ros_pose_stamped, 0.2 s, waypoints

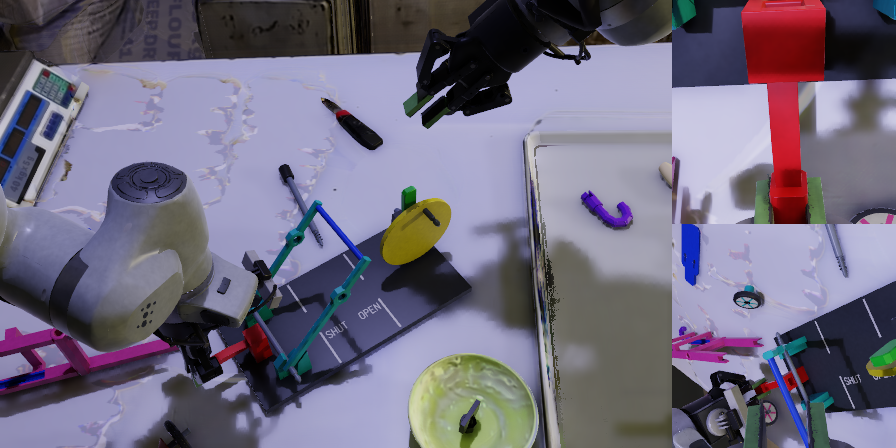R 621 17 279, -9 70 -71, 6 -70 -71, 23. L 376 303 52, -7 10 -99, -80 -60 0, 18. Camera -8 13 846, 62 13 -78, 9 -99 -9
right_pose: {position: {x: 0.6214, y: 0.0175, z: 0.2792}, orientation: {x: -0.923, y: -0.044, z: 0.031, w: 0.382}}
right_gripper: {position: 0.0235}
left_pose: {position: {x: 0.3759, y: 0.3029, z: 0.0524}, orientation: {x: -0.892, y: 0.448, z: 0.053, w: 0.028}}
left_gripper: {position: 0.0176}

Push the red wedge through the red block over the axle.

right_pose: {position: {x: 0.6214, y: 0.0173, z: 0.2794}, orientation: {x: -0.923, y: -0.044, z: 0.031, w: 0.382}}
right_gripper: {position: 0.0236}
left_pose: {position: {x: 0.3841, y: 0.3000, z: 0.0525}, orientation: {x: -0.893, y: 0.448, z: 0.048, w: 0.024}}
left_gripper: {position: 0.0003}
